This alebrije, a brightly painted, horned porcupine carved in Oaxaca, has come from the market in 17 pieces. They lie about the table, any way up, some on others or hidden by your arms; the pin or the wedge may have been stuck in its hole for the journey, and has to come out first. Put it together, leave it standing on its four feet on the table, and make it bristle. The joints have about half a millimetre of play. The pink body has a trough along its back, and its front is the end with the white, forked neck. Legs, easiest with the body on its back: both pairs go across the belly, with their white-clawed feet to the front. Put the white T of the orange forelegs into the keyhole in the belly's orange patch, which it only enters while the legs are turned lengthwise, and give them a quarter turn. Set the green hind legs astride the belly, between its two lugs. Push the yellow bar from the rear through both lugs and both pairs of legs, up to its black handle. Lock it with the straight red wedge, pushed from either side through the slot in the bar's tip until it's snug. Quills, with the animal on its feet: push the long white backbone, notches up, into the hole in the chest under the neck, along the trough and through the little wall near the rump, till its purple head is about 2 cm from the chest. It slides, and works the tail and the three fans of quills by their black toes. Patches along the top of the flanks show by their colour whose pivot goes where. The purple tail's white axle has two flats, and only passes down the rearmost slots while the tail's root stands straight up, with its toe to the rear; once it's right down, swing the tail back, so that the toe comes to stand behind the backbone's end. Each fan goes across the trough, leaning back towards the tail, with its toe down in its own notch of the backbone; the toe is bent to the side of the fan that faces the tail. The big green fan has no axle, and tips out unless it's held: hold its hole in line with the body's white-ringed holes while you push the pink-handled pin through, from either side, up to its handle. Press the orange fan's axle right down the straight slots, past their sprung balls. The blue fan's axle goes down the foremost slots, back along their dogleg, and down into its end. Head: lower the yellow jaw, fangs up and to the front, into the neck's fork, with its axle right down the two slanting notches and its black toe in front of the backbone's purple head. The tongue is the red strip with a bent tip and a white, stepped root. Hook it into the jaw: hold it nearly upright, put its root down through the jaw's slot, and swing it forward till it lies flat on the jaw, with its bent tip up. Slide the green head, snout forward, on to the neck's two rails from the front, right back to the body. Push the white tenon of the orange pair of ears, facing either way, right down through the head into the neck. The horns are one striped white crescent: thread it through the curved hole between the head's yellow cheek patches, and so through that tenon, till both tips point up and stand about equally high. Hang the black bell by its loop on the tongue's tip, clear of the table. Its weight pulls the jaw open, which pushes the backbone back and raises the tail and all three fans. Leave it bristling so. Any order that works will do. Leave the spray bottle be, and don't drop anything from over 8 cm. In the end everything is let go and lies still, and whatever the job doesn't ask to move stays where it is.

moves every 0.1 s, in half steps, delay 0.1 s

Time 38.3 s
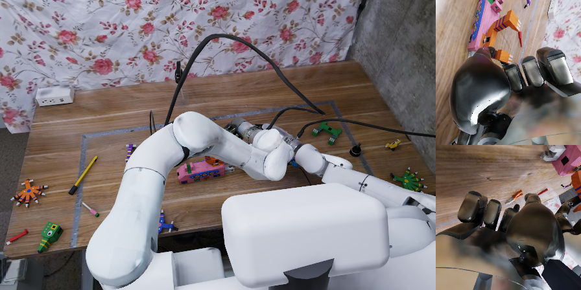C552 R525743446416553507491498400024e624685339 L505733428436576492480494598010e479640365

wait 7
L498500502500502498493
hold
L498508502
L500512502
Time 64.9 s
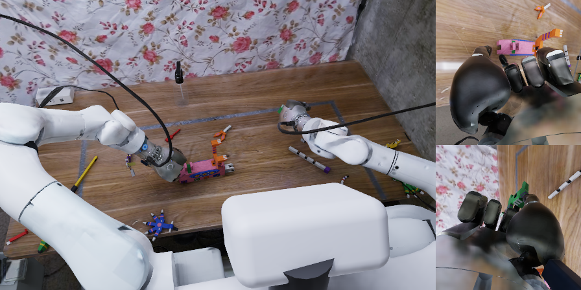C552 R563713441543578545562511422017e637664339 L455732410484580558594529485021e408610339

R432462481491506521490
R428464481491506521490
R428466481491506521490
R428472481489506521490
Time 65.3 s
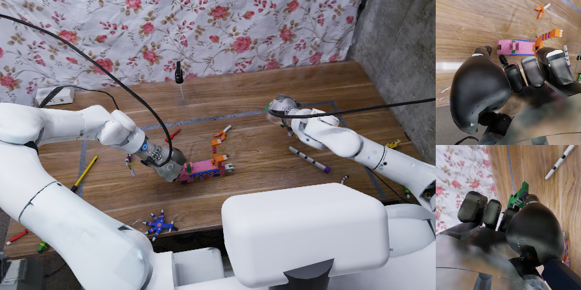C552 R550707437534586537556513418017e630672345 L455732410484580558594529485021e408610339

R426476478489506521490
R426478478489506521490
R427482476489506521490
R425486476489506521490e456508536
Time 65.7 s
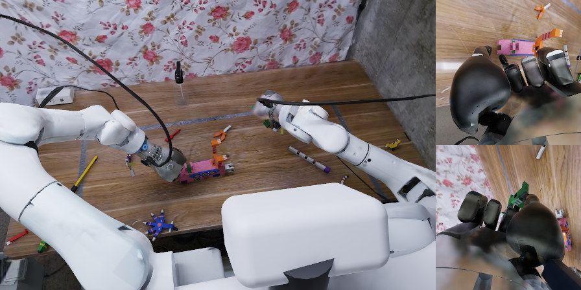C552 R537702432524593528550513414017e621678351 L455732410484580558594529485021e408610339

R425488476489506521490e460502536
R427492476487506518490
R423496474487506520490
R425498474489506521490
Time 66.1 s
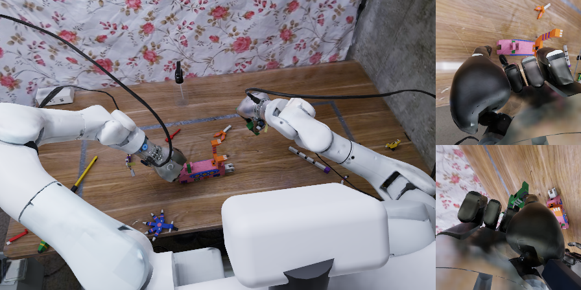C552 R523700427511598518543512411017e613680357 L455732410484580558594529485021e408610339

R427502474489506521490e458504524
R427506474487506520490e462498524
R427506476487506518490
R425510474487506520490
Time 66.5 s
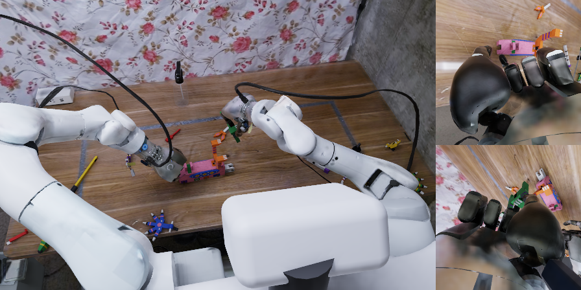C552 R509701422498600509537509408017e604683361 L455732410484580558594529485021e408610339

R427516473487506520490
R429520473487506518490e462506510
R429526473487506518490e466502511
R431526475489506519490
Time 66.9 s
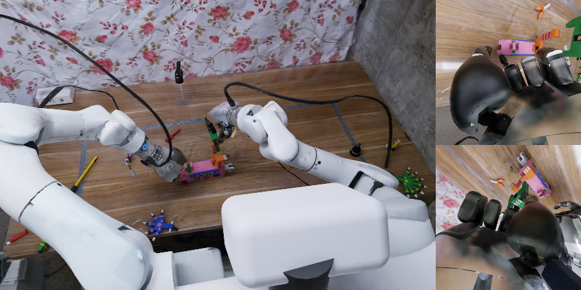C552 R495704418484599500531505405017e594686361 L455732410484580558594529485021e408610339

R433530473489506519490
R441540477490506515490
R452544480490504513490e479510495
R460540484492504511490e488504498
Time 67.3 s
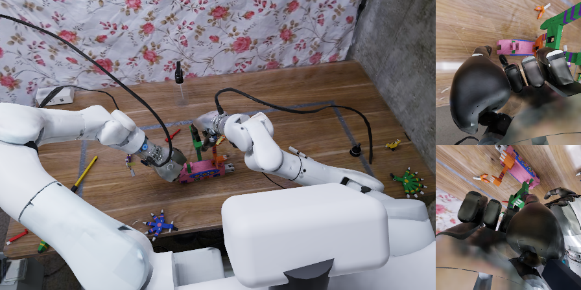C552 R483710413472596494526502404017e588690360 L455732410484580558594529485021e408610339

R475528490495502505490
R481526491
R489526494498500502490
R491526495
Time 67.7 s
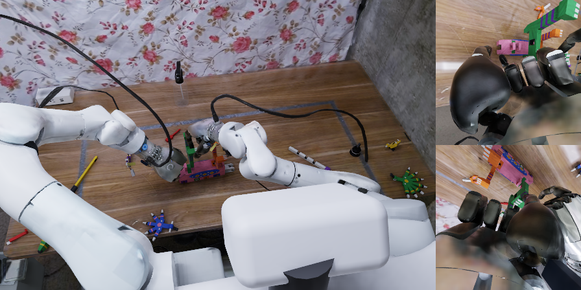C552 R479715412468594492525500403017e586691359 L455732410484580558594529485021e408610339

R493520495500500502490e504498503
R493516495e505494505
R496514497
R496514499
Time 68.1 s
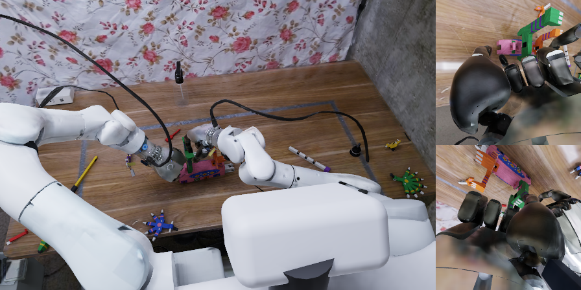C552 R477719411467594491525500403017e587692358 L455732410484580558594529485021e408610339

R498516500
R498514498
R498508498
hold
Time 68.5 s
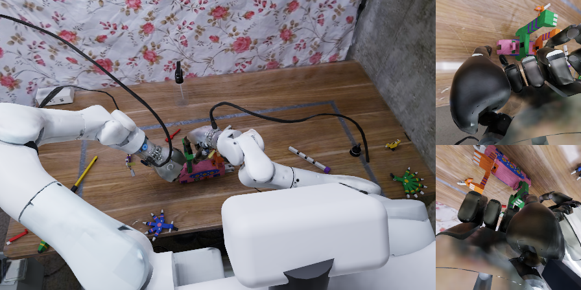C552 R477721411467594491524500403017e587692358 L455732410484580558594529485021e408610339

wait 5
R500504500
R500506500
R500512500
R500514502
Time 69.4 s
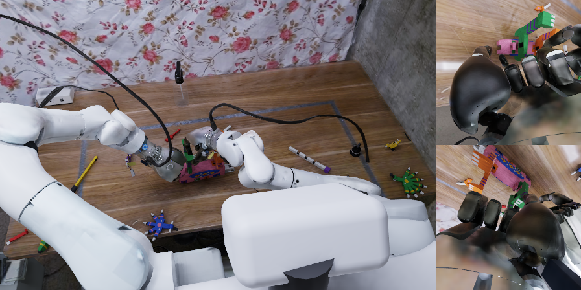C552 R477722411467594492525500403017e587693357 L455732410484580558594529485021e408610339

R500514500
R500510500500502498490
R500510500e499494506
R500506498
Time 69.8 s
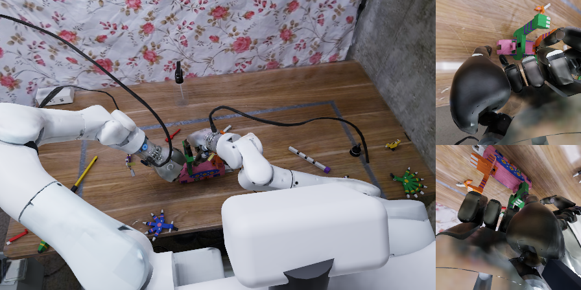C552 R477725411468594492524500403017e587693357 L455732410484580558594529485021e408610339

hold
R502498502
R500496502
R500496502
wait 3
R500502500
R500506500500498498490
R500512500
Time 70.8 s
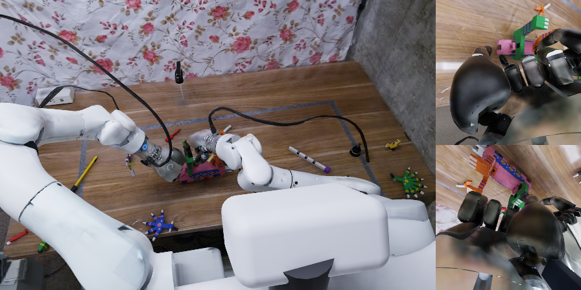C552 R477725411468594492524500403017e587693357 L455732410484580558594529485021e408610339

R500516500
R500512500
R502518498
R503524496
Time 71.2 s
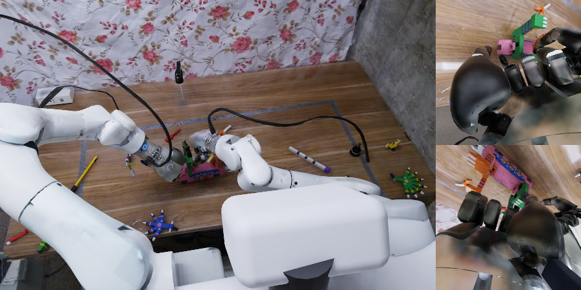C552 R476726412468594493525501403017e587693357 L455732410484580558594529485021e408610339

R505524495
R500500500500500500490
hold
hold
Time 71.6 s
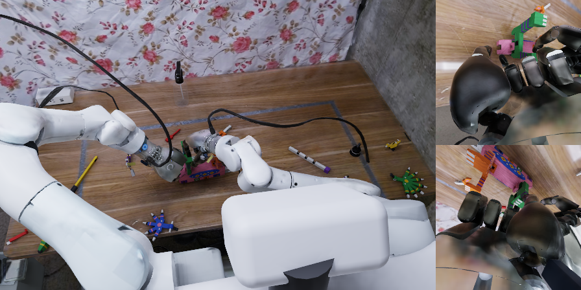C552 R476726412467594494525502403017e587693357 L455732410484580558594529485021e408610339

R500504498
R500502498
R500500498
R503498496
R505498495496500497490
R505498495
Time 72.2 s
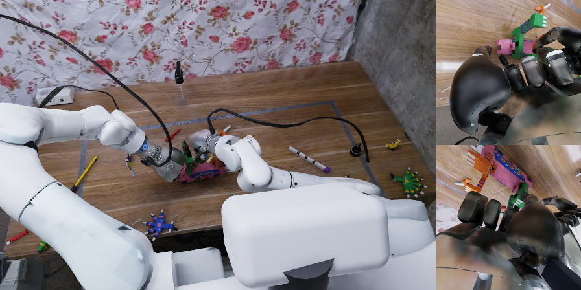C552 R476726412468594493525501403017e587693357 L455732410484580558594529485021e408610339

R505498497
hold
hold
hold
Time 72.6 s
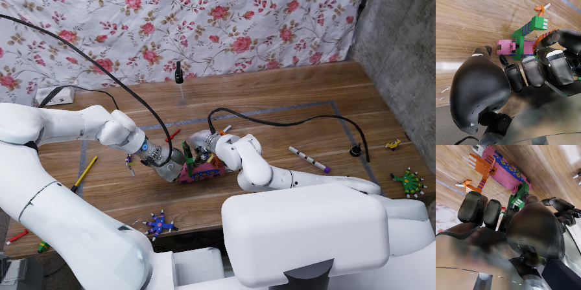C552 R477726411469595492525500403017e587692357 L455732410484580558594529485021e408610339

hold
R502502502498502500490
hold
R500506502
R500510502
R500514502
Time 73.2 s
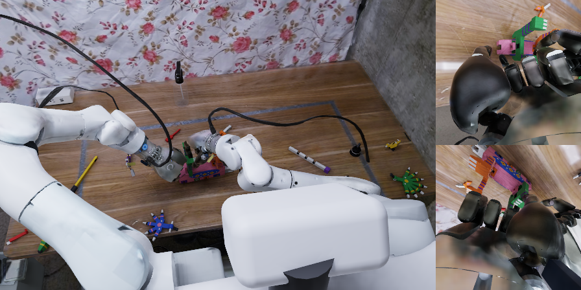C552 R477726411469595492524500403017e587693357 L455732410484580558594529485021e408610339

R500518500
R500516500
R500516500
R500516500
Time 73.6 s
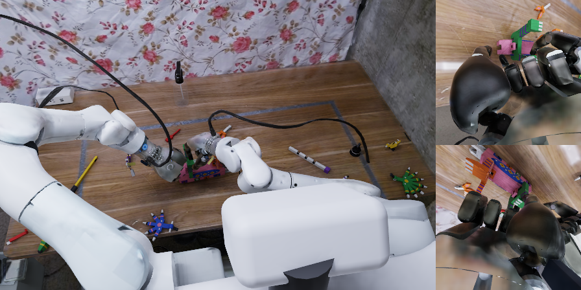C552 R477729411469595492524500403017e587694356 L455732410484580558594529485021e408610339

R500516500
R500514500
R500512500
R500506500
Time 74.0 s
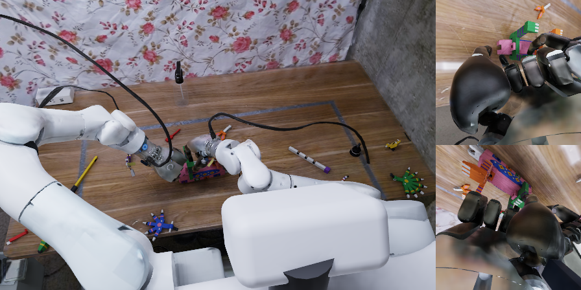C552 R477731411468595492524500403017e587694355 L455732410484580558594529485021e408610339

R500506498
R500506498
R502506498
R502506498
R500506498
R500506500
R500506500
R502504500
R502502500
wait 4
R500502500500502500518
R500502500500502500518
R500502500500500500512
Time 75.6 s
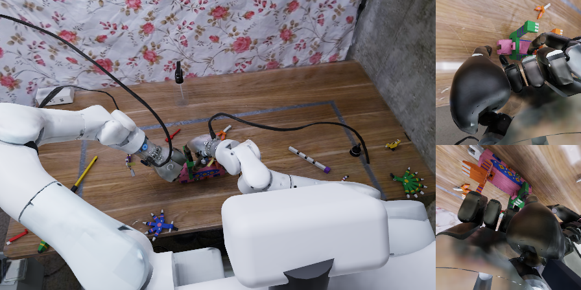C552 R477732411468595492524500403022e587694355 L455732410484580558594529485021e408610339

hold
hold
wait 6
R502494500 L494500501496496499510
R506488501 L488502500494492497510
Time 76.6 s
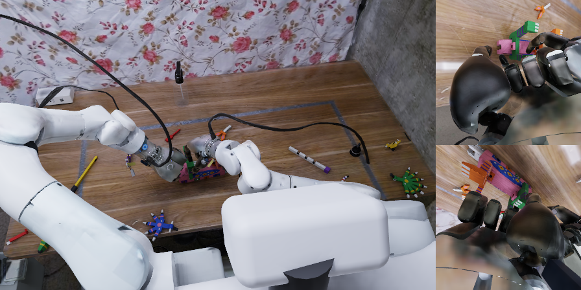C552 R477732411468595492524500403028e588694355 L455732410484580558595529485023e408610339

R521470505 L476504498491482493506
R533454511 L466506495488474488500
R548448516 L458508498488470488500
R556452515 L458510498487468490500
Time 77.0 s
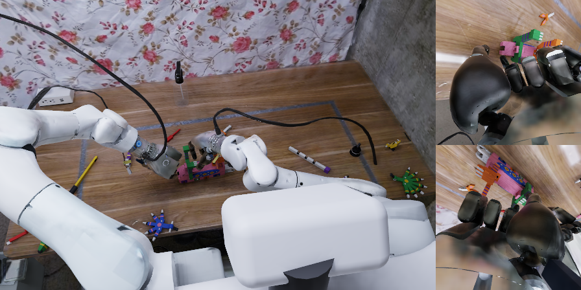C552 R482726412469595492524499403028e591692356 L451732410483585550597523496030e407611338

R543468511 L470508495491478493500
R529476509 L468508495489478494500e484520485
R526482504 L463508492485470492500e484522485
R517488505 L458508496485464490500
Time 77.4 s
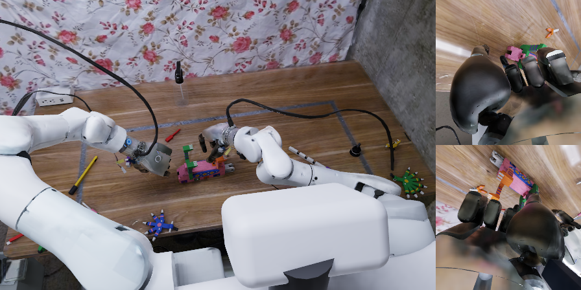C552 R490720414468595492524500403028e598690357 L444733409479590539598517512030e404614336

R506496501 L456510497485464492500
L456510497485464494500
Re503490509 L456508497484466496500
Re502490510 L456508495484466496500
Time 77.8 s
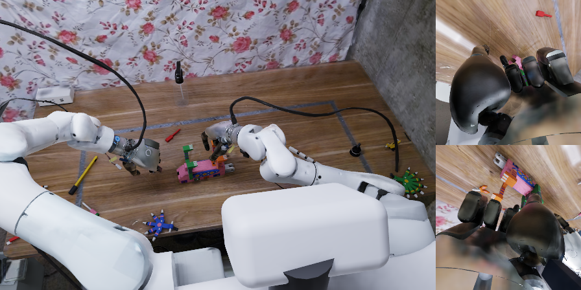C552 R491719414468595492524500403028e600689357 L436735409477594524593514535030e403617334

L456508495484464496500
L456508495484464498500
L456508495484466498500
L458508496486466498500
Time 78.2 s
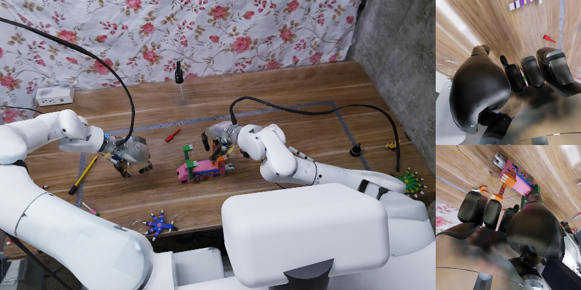C552 R491719414468595492524500403028e600688358 L428736408476597507582516555030e402619333

L456508495486464498500
L457508493484464496500
L455510493484464496500
L455512491486464498500
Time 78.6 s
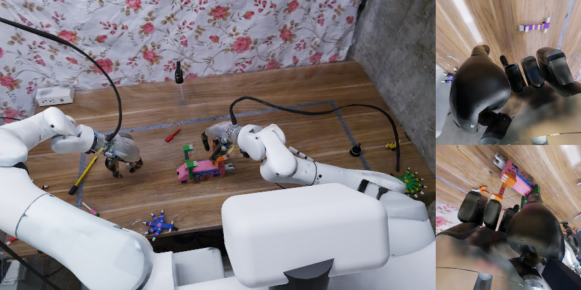C552 R491719414468595492524500403028e600688358 L421736408479597492566520573030e401621333

L455512489486464498500
L455510489488464498500
Re503492509 L453510491488464498500
Re503490509 L455510491488464498500e487520482
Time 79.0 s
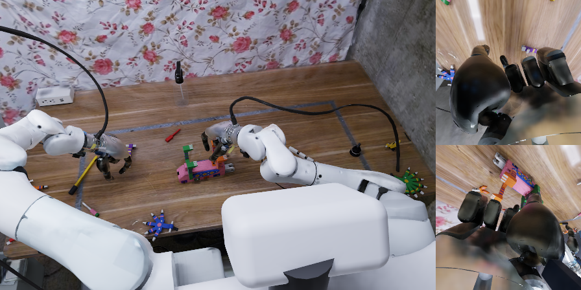C552 R491719414468595492524500403028e600688358 L413738407485596478546526585030e400623332

L455510493490464498500e485520477
L460510494493462495500
L457510493494462497500
L457510491494462497500
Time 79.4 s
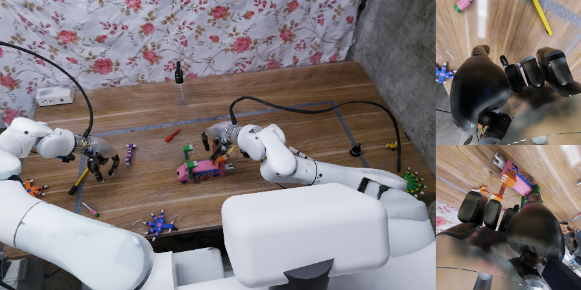C552 R491719414468595492524500403028e601686359 L404739406493595469523531592030e398626328

L459508490496462497500
L460506494498462498500
L462504494499462496500
L462504494500462498500
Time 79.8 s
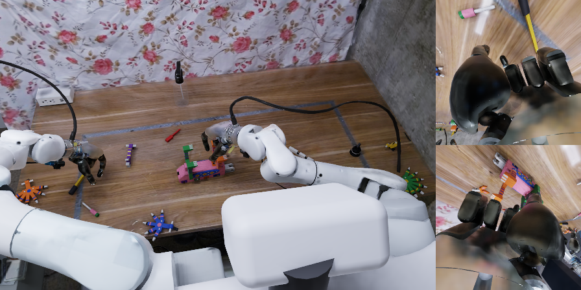C552 R491719414468595492524500403028e601686359 L396741405504594467498534594030e395627322

L462506494502462498500
L466504495505462497500
L466504495506462499500
L467504493506460499500
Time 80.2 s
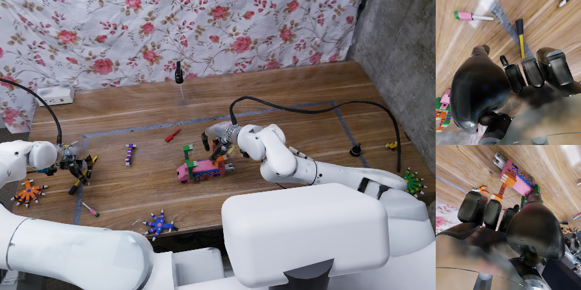C552 R491719414468595492524500403028e601686359 L388742405513595471472532591030e393628315

L471502493508462499500
L470502495510464500500
L472502496510462500500
L472502496512462500500
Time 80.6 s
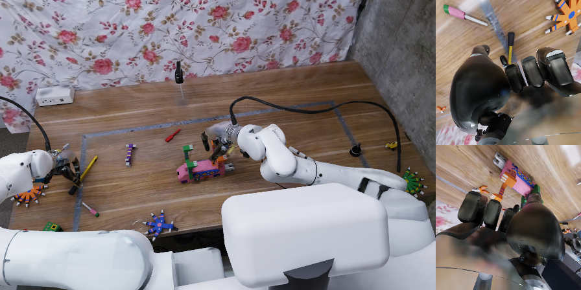C552 R491719414468595492524500403028e601686359 L381743404519596481449526582030e391630307

L474504496512464502500
L475506494512466502500
L475506494514466502500
L475506494516466504500
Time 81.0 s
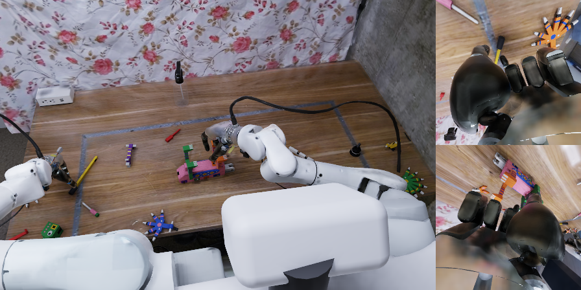C552 R491719414468595492524500403028e601686359 L374743404520598495428518567030e391632302

L477508492514466504500
L481510493514468504500e501500508
L483510493511474506500
L489508494507482505500
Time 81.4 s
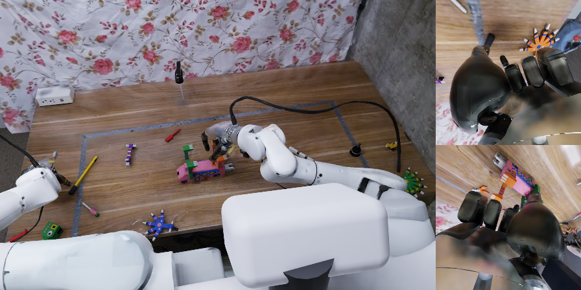C552 R491719414468595492524500403028e601686359 L368744403516598511413509549030e391634301

L492506497508486503500
L492506497508484503500
L491508495507484505500e503496523
L494506497505488505500e502492525
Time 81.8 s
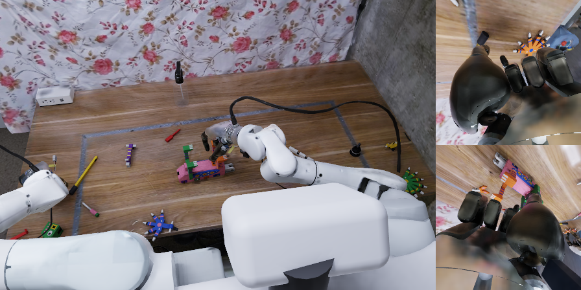C552 R491719414468595492524500403028e601686359 L365744403511598519408503538030e391635304

L494504499504492503500
L491498505506492503500
L496502499504494503500
L500504498
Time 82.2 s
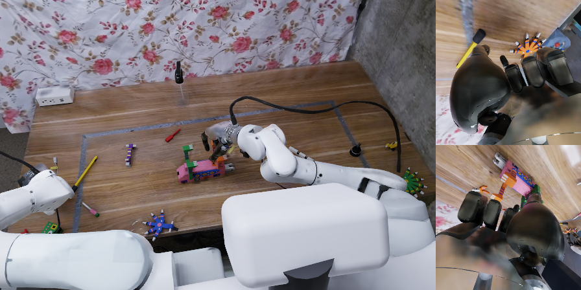C552 R491719414468595492524500403028e601686359 L364745402507597523405500531030e391634307

L502504498
hold
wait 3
L512508504
L519516507
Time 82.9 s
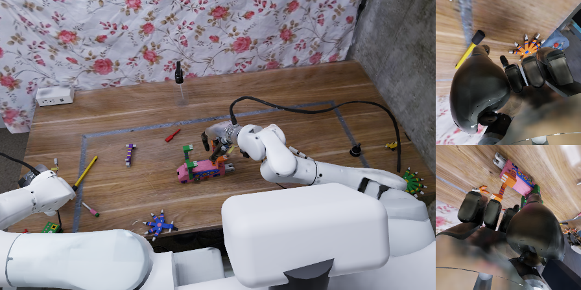C552 R491719414468595492524500403028e601686359 L364745402507597523405499531030e391635308

L529532509
L529538509500504500500
L527540506
L516526500e508498530
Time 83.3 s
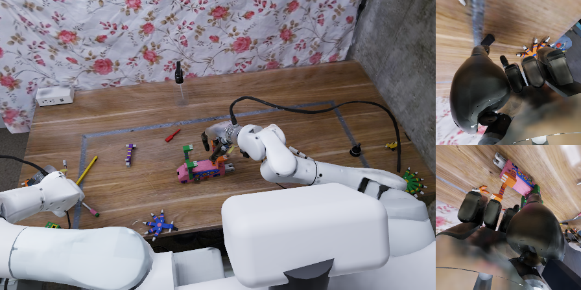C552 R491719414468595492524500403028e601686359 L369750404507597524405499531030e392636313

L510522502e508498528
L503518507
L505516509
L506520503
